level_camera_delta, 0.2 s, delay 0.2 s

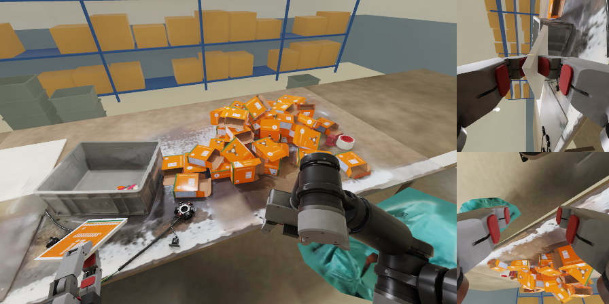R 185 624 338, 9 97 24, -94 0 33, 106. L -382 533 252, -38 10 92, 4 100 -9, 13. Base. Camera 733, 0 63 78, 100 0 0

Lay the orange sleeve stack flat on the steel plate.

R500500500500500500500 L500500500500500500499 B510517519
